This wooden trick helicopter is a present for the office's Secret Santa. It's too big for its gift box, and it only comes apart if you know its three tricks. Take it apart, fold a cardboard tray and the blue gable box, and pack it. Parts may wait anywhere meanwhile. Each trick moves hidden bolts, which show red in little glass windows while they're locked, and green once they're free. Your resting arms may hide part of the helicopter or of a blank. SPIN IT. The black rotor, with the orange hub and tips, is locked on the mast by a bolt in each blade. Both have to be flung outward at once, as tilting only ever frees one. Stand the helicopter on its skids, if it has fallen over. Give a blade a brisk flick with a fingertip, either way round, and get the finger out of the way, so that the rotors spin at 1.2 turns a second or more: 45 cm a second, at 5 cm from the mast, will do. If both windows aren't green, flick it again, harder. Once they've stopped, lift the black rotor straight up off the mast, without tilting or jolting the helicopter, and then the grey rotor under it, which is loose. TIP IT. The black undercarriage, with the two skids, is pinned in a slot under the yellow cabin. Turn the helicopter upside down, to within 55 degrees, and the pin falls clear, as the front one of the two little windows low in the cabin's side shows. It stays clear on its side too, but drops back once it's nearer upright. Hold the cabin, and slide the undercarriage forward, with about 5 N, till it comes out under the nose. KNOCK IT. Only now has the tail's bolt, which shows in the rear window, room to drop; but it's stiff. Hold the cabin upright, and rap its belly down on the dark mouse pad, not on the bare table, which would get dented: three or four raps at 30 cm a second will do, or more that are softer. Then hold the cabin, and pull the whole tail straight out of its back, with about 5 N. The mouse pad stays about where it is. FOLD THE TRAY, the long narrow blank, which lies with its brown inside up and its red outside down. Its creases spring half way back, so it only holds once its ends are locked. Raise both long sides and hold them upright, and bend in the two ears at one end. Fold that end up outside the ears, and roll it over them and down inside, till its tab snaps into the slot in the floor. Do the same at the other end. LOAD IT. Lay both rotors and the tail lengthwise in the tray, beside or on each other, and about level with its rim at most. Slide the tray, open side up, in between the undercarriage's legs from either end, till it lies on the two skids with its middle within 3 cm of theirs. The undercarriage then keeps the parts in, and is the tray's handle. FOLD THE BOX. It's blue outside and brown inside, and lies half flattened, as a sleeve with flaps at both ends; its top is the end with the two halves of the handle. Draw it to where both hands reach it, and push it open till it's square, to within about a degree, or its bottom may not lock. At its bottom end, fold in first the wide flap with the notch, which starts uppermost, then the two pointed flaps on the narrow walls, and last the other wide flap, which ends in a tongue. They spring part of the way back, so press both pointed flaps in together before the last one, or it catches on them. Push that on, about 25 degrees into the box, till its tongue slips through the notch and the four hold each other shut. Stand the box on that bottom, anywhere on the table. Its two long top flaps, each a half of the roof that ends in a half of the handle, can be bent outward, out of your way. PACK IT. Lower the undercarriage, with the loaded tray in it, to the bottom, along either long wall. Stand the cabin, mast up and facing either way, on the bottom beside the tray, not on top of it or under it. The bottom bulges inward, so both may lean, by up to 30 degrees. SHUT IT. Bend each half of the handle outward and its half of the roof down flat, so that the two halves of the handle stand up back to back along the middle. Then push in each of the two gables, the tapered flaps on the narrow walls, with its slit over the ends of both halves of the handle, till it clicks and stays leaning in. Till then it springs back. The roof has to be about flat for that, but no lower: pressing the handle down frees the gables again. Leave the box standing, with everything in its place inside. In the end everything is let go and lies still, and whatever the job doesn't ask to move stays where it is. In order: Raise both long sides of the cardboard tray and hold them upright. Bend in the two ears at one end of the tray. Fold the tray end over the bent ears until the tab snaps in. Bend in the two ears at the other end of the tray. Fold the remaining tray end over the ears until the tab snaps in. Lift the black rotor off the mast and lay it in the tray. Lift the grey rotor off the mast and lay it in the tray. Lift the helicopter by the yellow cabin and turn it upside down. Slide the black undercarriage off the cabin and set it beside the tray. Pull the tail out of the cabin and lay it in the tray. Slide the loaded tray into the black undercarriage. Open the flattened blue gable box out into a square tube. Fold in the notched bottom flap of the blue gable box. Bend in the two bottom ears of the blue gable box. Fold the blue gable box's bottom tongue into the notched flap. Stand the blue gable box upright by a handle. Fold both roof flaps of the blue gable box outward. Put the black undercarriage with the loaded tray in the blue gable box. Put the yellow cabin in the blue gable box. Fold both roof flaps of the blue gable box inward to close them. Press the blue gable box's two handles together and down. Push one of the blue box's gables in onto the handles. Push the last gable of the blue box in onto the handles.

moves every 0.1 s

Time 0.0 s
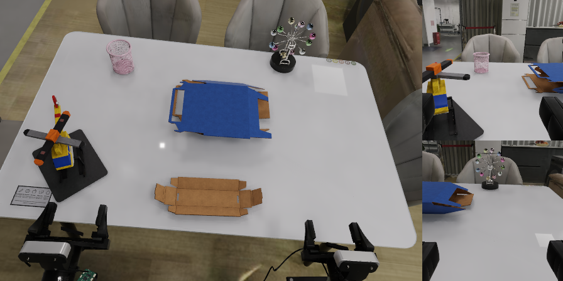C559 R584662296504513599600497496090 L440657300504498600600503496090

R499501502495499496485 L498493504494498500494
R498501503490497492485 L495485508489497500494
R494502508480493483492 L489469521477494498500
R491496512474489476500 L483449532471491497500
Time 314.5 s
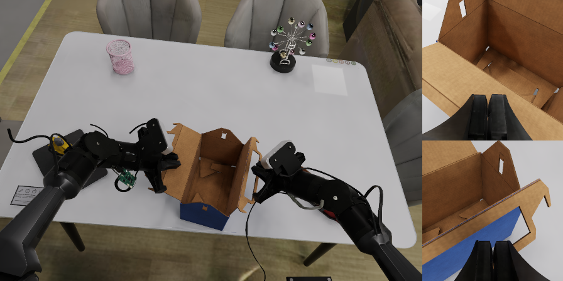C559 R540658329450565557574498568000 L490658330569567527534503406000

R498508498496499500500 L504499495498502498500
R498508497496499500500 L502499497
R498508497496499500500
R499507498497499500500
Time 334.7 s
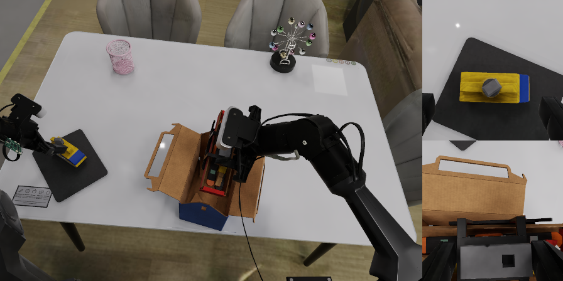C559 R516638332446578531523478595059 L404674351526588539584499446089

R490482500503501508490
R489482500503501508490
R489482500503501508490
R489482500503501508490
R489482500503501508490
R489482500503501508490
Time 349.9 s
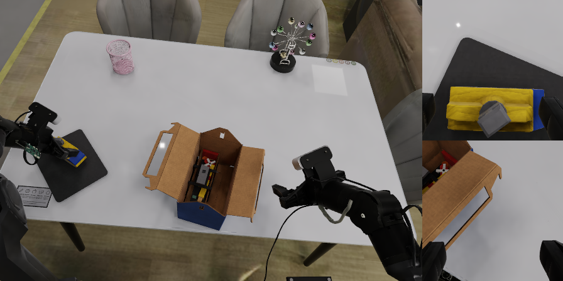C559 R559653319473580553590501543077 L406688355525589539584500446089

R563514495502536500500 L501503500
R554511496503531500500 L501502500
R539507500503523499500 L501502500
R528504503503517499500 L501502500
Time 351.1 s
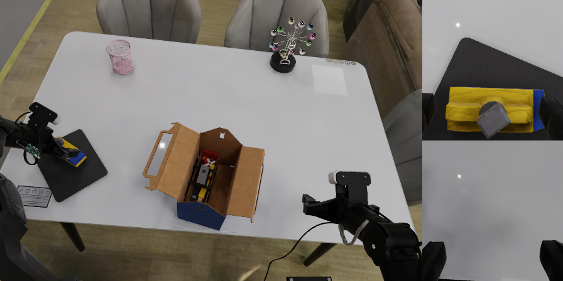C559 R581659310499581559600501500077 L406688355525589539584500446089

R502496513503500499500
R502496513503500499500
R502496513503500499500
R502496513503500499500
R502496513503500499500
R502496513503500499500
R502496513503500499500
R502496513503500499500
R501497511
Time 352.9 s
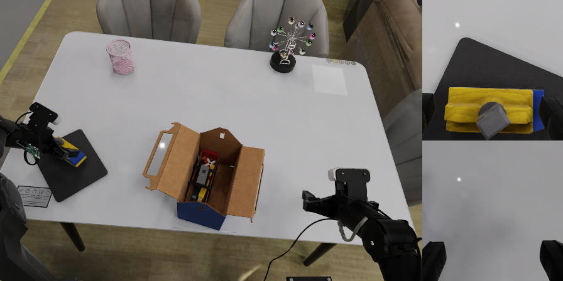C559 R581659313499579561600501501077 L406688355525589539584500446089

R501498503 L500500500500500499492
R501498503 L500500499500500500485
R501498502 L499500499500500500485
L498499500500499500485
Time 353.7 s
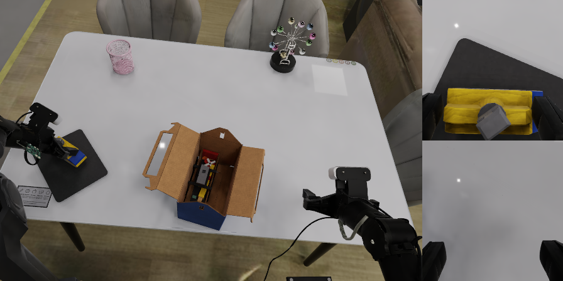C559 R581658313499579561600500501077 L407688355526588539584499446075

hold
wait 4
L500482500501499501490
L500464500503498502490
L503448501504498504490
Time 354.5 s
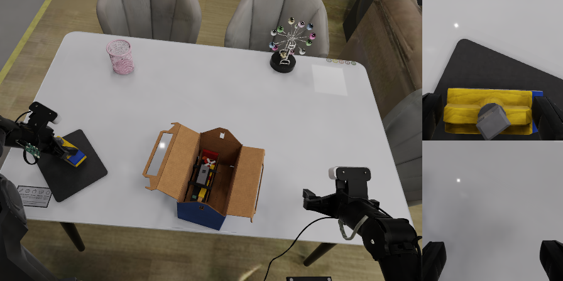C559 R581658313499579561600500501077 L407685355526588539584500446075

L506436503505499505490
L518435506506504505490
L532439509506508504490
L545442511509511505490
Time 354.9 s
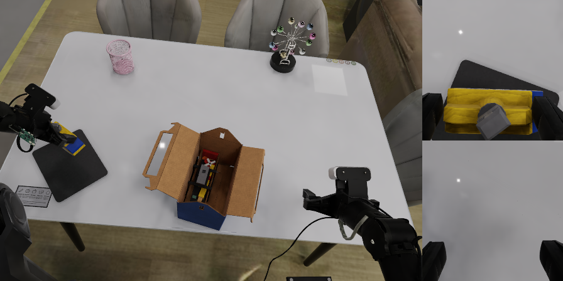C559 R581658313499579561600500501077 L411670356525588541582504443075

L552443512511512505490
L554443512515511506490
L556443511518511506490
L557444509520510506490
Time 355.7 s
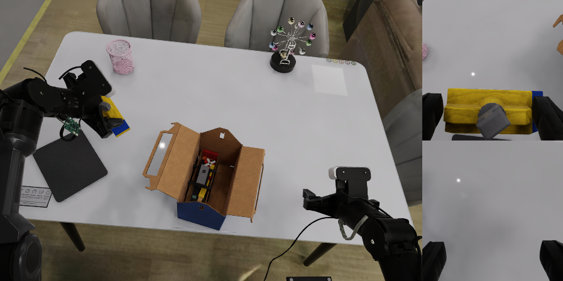C559 R581658313499579561600500501077 L451641357535576555557529423075

L564458498518514500490
L565463494516516499490
L566467491514518499490
L566474486511519499490
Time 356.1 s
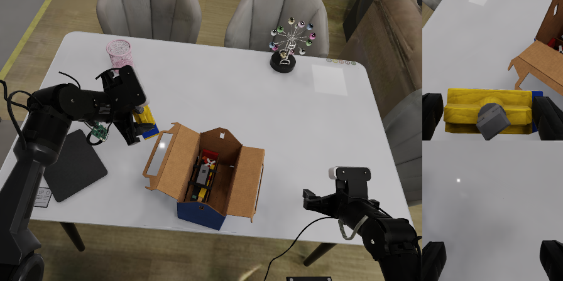C559 R581658313499579561600500501077 L473636351547572552538536415075

L566478483509521499490
L565484477506522500490
L564489473504523500490
L562497470502525501490
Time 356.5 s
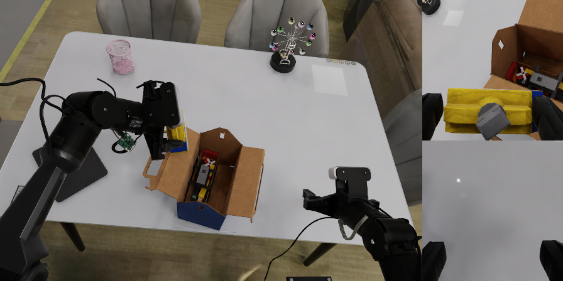C559 R581658313499579561600500501077 L493635340557573537512538408075

L560504468500526501490
L558510465500525501490
L556513462501525499490
L545515470502518498490
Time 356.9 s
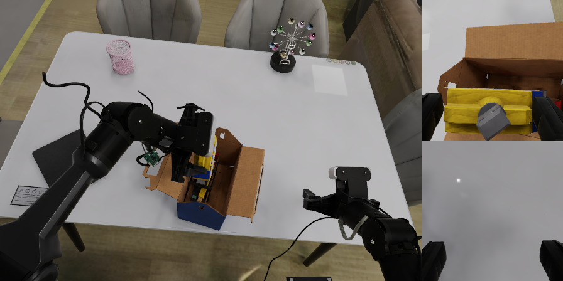C559 R581658313499579561600500501077 L509641326563576516482535408075

L533518479502513497490
L520510493503505496490
L513501503503500496490
L509494507503498496490
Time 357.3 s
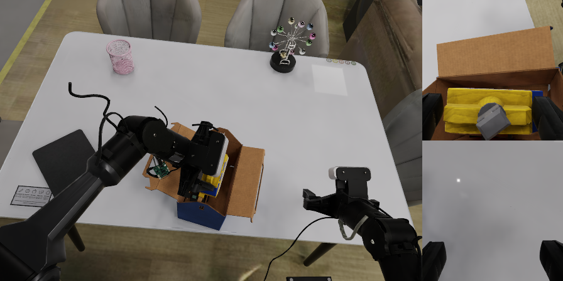C559 R581658313499579561600500501077 L513646320564576509472534410075

L508492507503497496490
L507492507503497496490
L507492507502497496490
L507492507502497496490
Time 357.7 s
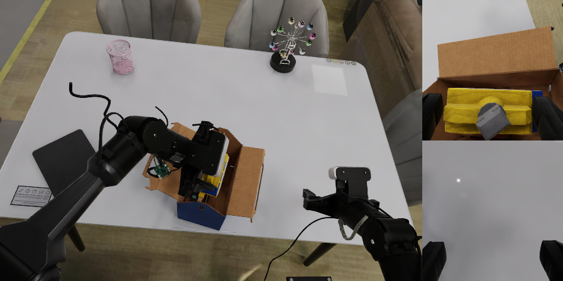C559 R581658313499579561600500501077 L514646321564576510472534410075

L507492506502497496490
L507492506502497496490
L507492507502497496490
L507492507502497496490
L507492506502497496490
L507492506502497496490
L507492507502497496490
L507492507502497496490
L507492506502497496490
L507492506502497496490
L507492507502497496490
L507492507502497496490
L507492506502497496490
L507492506502497496490
L507492506502497496490
L507492506502497496490
L507492507502497496490
L506493506502498496490
L504494504501498497490
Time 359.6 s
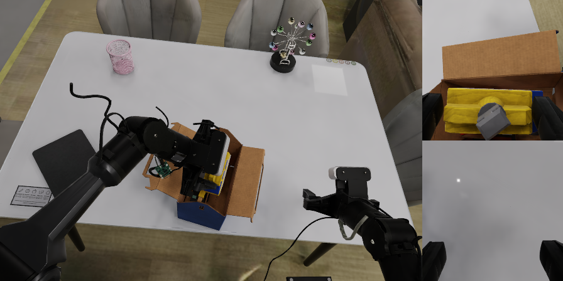C559 R581658313499579561600500501077 L515645321565575511474536410075

L503495503
L502496503
L502496503
L505503505499499499490
L508510506497499500490
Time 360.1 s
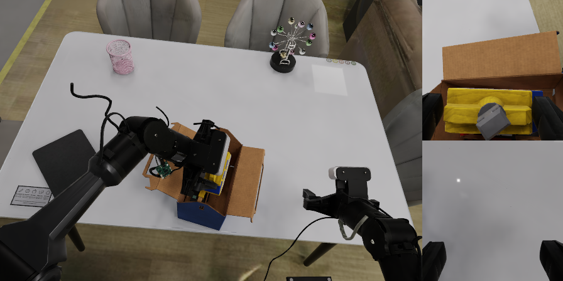C559 R581658313499579561600500501077 L515646321565575510474535410075

L511516507495499501490
L512518508495499501490
L513516508495498500490
L512515508495498500490
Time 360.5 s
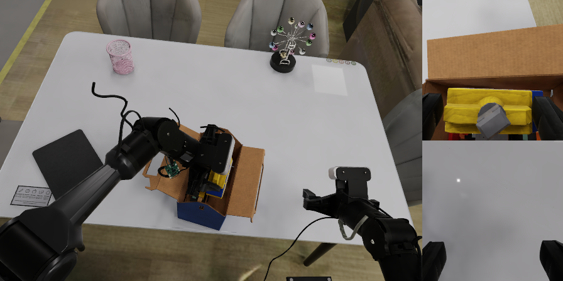C559 R581658313499579561600500501077 L518654323563578505474527408075

L511515506496498500490
L509515505496499501490
L508515503496499501490
L507515503496499501490
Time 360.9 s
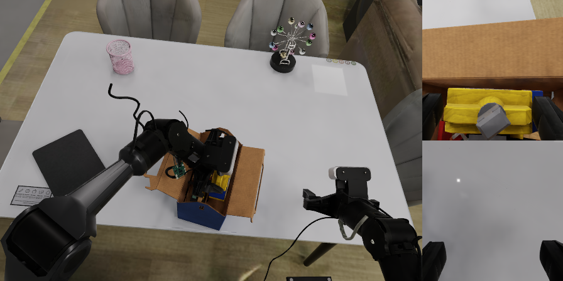C559 R581658313499579561600500501077 L520661324560580502474522406075

L507515503497499501490
L507515503497499501490
L507514502497499502490
L506513501497499502490
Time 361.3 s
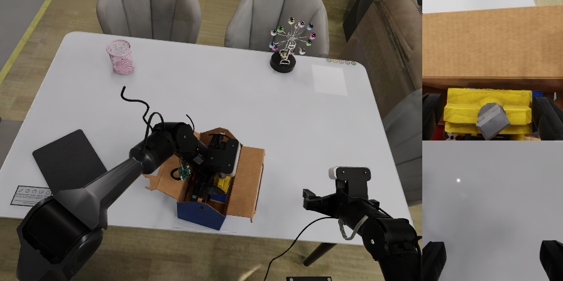C559 R581658313499579561600500501077 L522669325558582498474516405075

L505511501498499502490
L504510501499499503490
L503510502499499503490
L503511501499500504490
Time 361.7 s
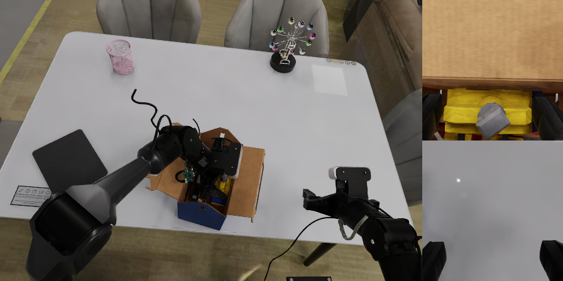C559 R581658313499579561600500501077 L523674325555583496475512404075

L503510501499500503490
L502509501500500503490
L502509501500500503490
L501509502
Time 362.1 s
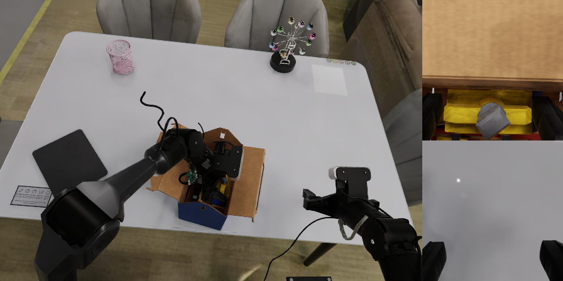C559 R581658313499579561600500501077 L524679325552585495475510404075

L501509501500501503490
L501509501500501503490
L501509501500501503490
L500508501500501503490
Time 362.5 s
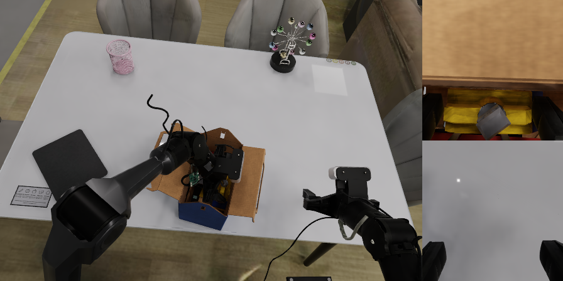C559 R581658313499579561600500501077 L525684326550586493475507403075

L500503501
L499502501
L499502500
L499502500
L498502500
L498502500
L498502500
L498502500
L498502500
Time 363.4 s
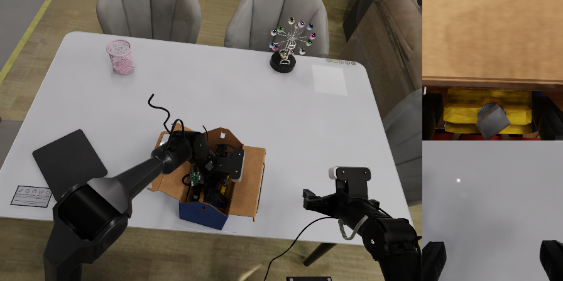C559 R581658313499579561600500501077 L525685326550586494475507403075

L498502500
L498502500
L498501500
L498501500
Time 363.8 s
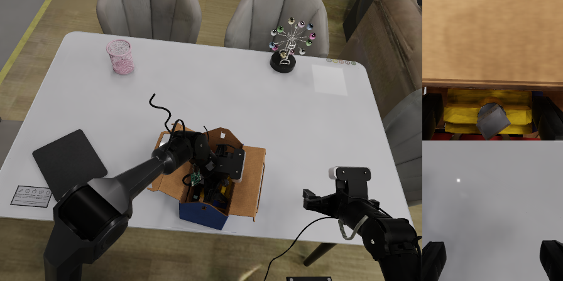C559 R581658313499579561600500501077 L525685326549587494475507403075

hold
L498501500
L498501500
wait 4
R500500500500500500492 L499500500500500500515
R500500500500500500492 L499500500500500500515
R500500500500500500485 L499499499500500500511
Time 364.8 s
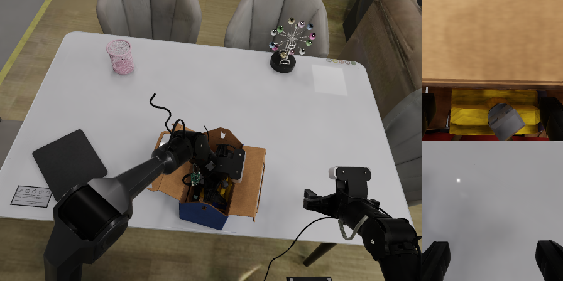C559 R581658313499579561600500501068 L525685326549587494474508404088

R500500500500500500485 L499498498
R500500500500500500485 L499498498
R500500500500500500485 L499497499
R500500500500500500485 L495486499499499499500
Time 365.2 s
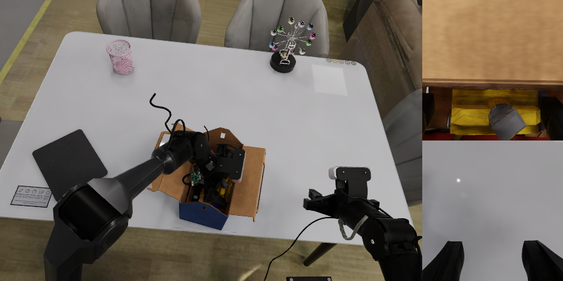C559 R581658313499579561600500501044 L525684327549587495474509404089

R500500500500500500485 L492475499500498498500
R500500500500500500485 L489465499500497497500
R500500500500500500485 L489454499500495495500
R491509501498493501485 L488449500499492492500
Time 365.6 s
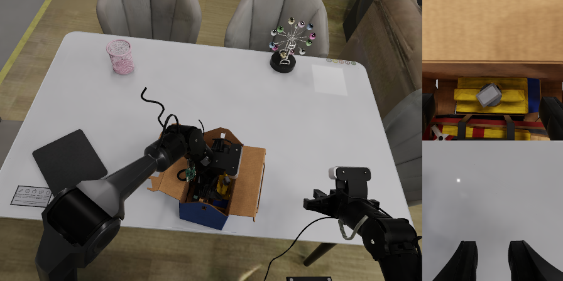C559 R581659313499579561600500501021 L521677327550587496475511404089

R482517502495486501485 L486447500498488490500
R474522502495479502488 L483443501496482488500
R470525502495477503491 L482438501494478485500
R469525502497476505494 L475442499493475485500
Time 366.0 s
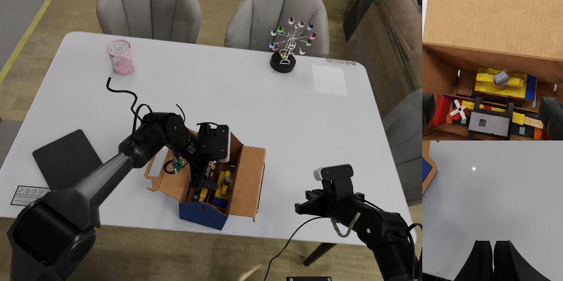C559 R575664315488582556598501519001 L516663330556583504489512401089

R468524503499476506500 L469447498493475485500
R468523504501476507500 L462456498494476486500
R468522505503477507500 L458462499495477487500
R470522508507477507500 L462468499496479488500
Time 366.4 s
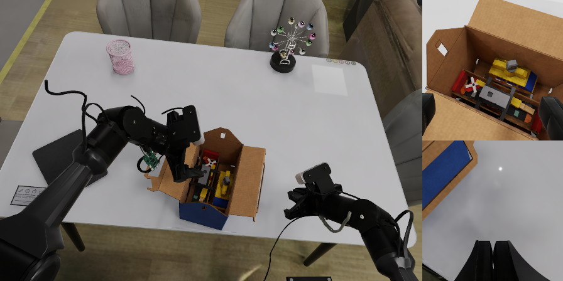C559 R565672318468580550588505548000 L501648331562576518518509402089

R472522511509478508500 L468473499496481489500
R478522515512481506500 L479479499496486490500
R483521517515484505500 L487485499496490491500
R488513510511490505500 L496490498497493493500
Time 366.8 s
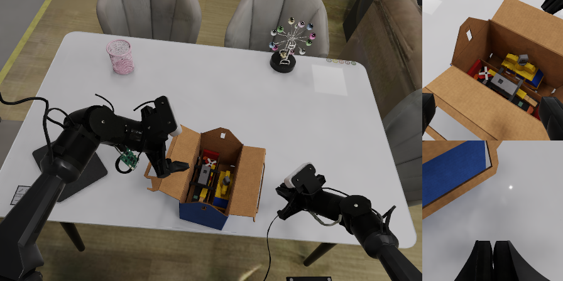C559 R562680325458573553577497564000 L491643332563573526531508405089

R489504502506494505500 L502493498497495494500
R488497495501497507500 L505494499497497494500
R487495492499497507500 L505495500497497494500
R486495491498497507500 L505495500497497494500
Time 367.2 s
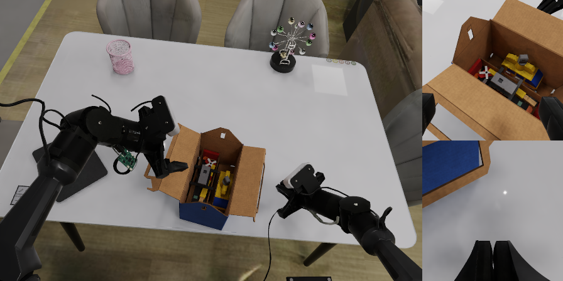C559 R562681327458572556576494565000 L491643332563573527532507406089

R486496491498497508500 L506495499497498495500
R486496491498497508500 L506496499497498495500
R486495491498497507500 L506496499497498495500
R486494491499497508500 L505495500498497495500
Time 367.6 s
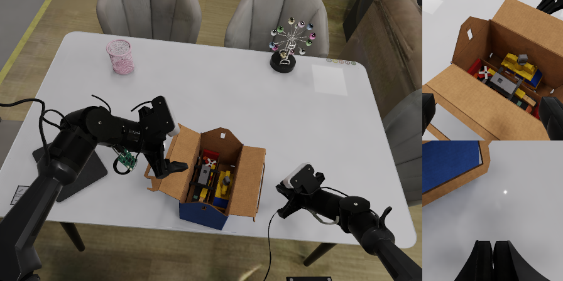C559 R562682327458572555576494565000 L491643331563573527532507405089

R486494491499497508500 L505495500498497494500
R486494491499497507500 L505495501498497494500
R486495491498497508500 L505495501498497495500
R486495491498497508500 L506495501498497495500
R486494491498497508500 L506495501498497495500
R485494490498497508500 L505495501498497495500
R485494490498497508500 L505494501498497495500
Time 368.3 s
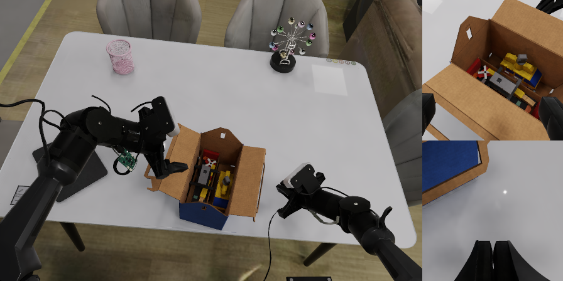C559 R563682327458572555576494565000 L491643331563573526532507405089

R485494490499497508500 L505495501498497495500
R485494490499497508500 L505495501498497495500
R485494490499497507500 L505495501498497495500
R485494491498497508500 L505495501498497495500
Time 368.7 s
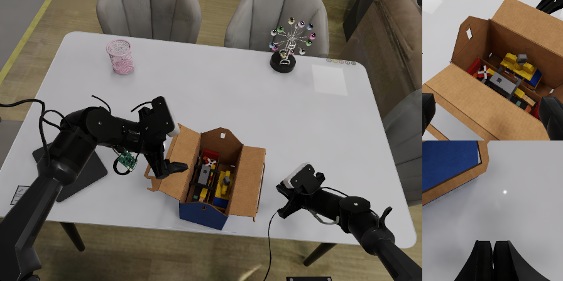C559 R563682327459572556576494565000 L491643331563573526532506406089

R485494491498497508500 L505495501498497495500
R485494490499497508500 L505495501498498495500
R485494490499497508500 L504496502499498496500
R485494490499496507500 L502497502
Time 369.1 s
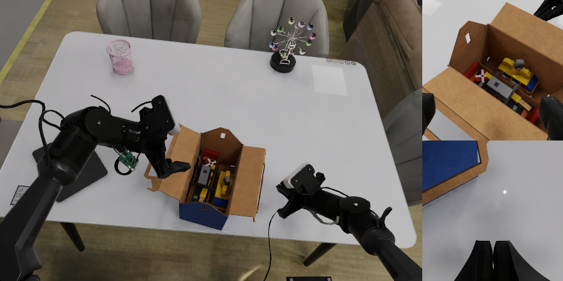C559 R563682327459572556576494565000 L492642331565571526533504406089

R485494491499497508500 L501498502
R485494491499497508500 L501499502
R485494491499497508500 L501499502
R485494490498497507505 L492500504502498499495
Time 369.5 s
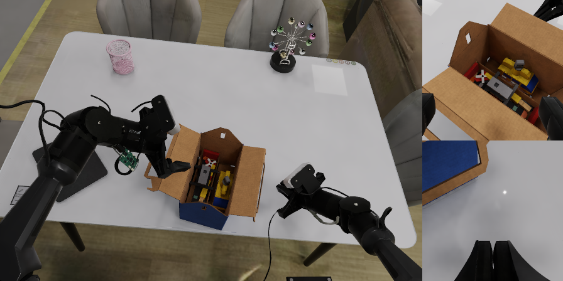C559 R563682327458572556576494565000 L492642331565571526534504406089

R485494490498497507500 L483501506503496500495
R485494490498497508500 L465503510506494501490
R485494491499497508500 L451505514509492502490
R485493491499496507500 L445512515508493502490
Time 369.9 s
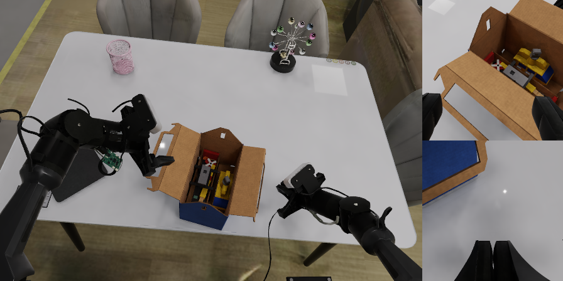C559 R563682327459572556576494564000 L480643334562570535541509409075

R485493491499496507500 L445519515507494503490
R485493491499496508500 L453533513502498503490
R485493491499496508500 L459543511498502503490
R484493491499496508500 L478554507493507500490
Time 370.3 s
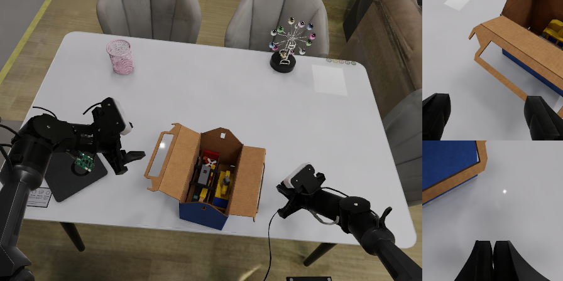C559 R563682327459572556576494564000 L464653339558571539544514411061

R484493491499496508500 L494563503489512496490
R475494493499496508500 L511555497489512494490
R465495495499496508500 L520544493491511494490
R459495497499496508500 L528527491494507495490
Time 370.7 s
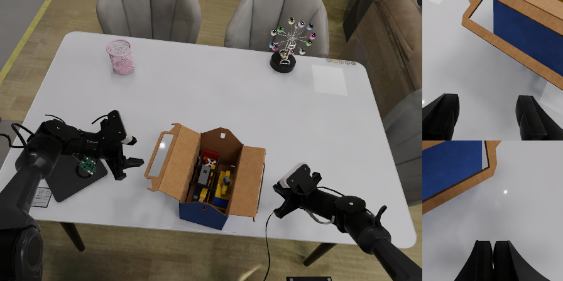C559 R559683327458572555575494565000 L465669340562573528536505407046

R458493498499497508500 L537516488496506496490
R462480499499498509500 L541505487497504496490
R466469499500498509500 L541498486497503495490
R469460498500498509500 L540488485498503493490
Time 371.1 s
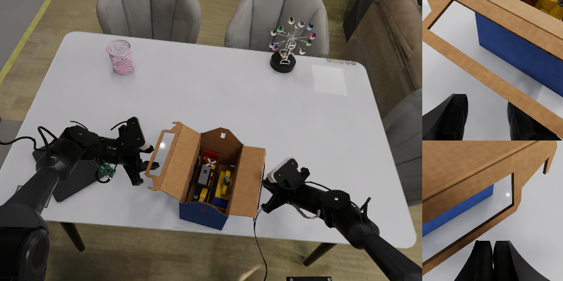C559 R551680330457571555576495565000 L476672338564572526534504406031

R470456496501497508500 L540479484499503492490
R470455494501497508500 L538474484499503493490
R469455493500496507500 L535473485498502493490
R468456493499496506500 L529471487498502495490
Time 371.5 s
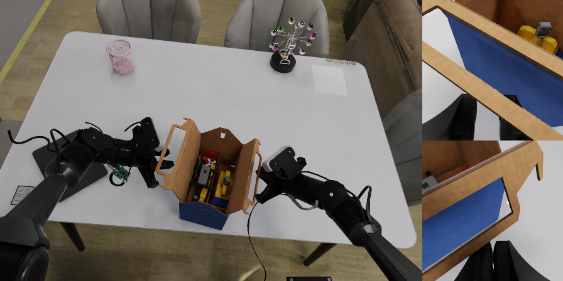C559 R545668332454569557576496565000 L486665335568568526534502406016

R467458493499496505500 L524469490499502497491
R470467493499498504500 L522474491499502498493
R473474493499498504500 L522482489498502499494
R475480493499498504500 L523488489498503499495
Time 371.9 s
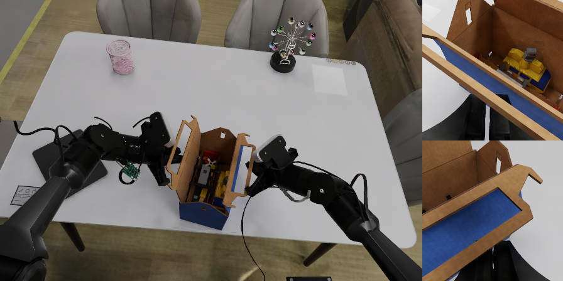C559 R536660333452568555575498567000 L493658333570567526534501406002

R476483495499499503500 L523489490498503499500
R477489496499499503500 L522493491
R479493496 L521497492
R481495497 L520500493
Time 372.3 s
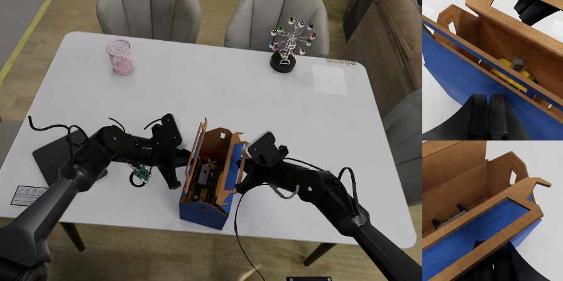C559 R531659333452569554574500567000 L498656331571567524533499406000

R481494499502499503500 L520501494
R482495499501499502500 L518506494500501501500
R483497499 L516510495499501502500
R484499499500500501500 L515515496498501503500
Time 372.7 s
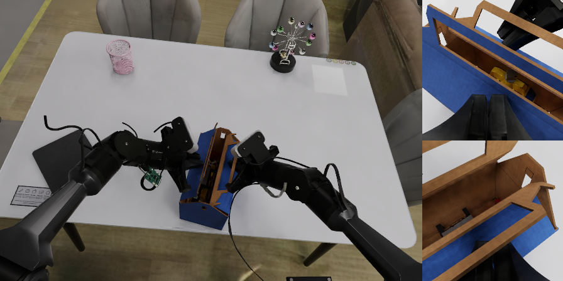C559 R526662334452570552574501567000 L504656329571566525533501406000

R485500500501500500500 L514518496497501504500
R489496499 L509514496498501503500
R493491498 L505510497498501503500
R504480495502500503500 L493498499
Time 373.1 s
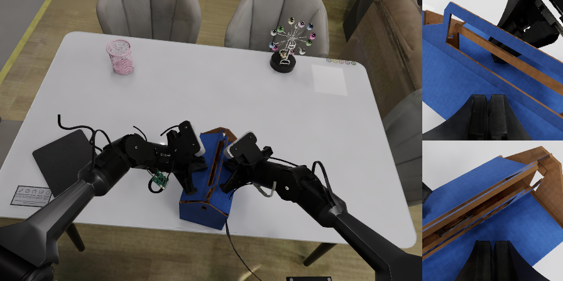C559 R524665335454573551574500567000 L507659329569568524533500406000

R513470493503500503500 L484489501
R520463491503499503500 L478481502
R523457491503499504500 L475475502
R526460478503499504500 L478466500501502500500
